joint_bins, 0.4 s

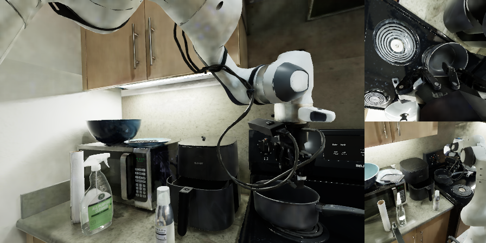R joints -37 27 3 -93 5 124 30, 585 -383 213, 10 2 -99, 91 41 10, 58. Camera 6 -292 391, 93 38 0, 38 -92 -3

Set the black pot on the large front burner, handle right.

128 130 128 130 128 128 130 166
